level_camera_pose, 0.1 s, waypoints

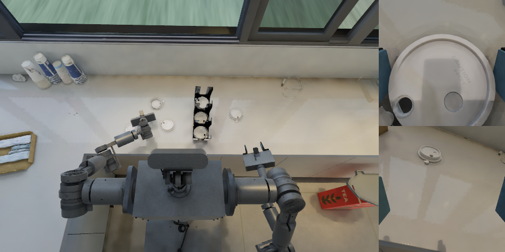R 393 1104 435, 1 39 92, 95 -28 11, 82. L -300 1219 692, -21 79 58, 94 -1 34, 77. Camera 1248, 1 89 46, 100 -1 0
R598776359501539592595472511082 L425805423479579558594499534077

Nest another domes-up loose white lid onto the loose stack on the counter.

L425801423480579558594499534069
